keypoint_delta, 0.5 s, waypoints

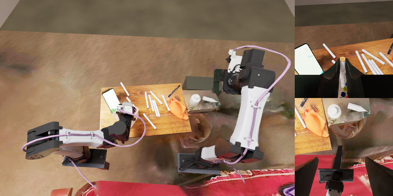R 350 634 374, 2 87 49, 100 1 -6, 87. L -86 747 363, 10 -1 99, 99 3 -10, 9. Camera 954, 1 88 47, 100 -1 0

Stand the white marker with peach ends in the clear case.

R500500500 L501519500491503500510503498
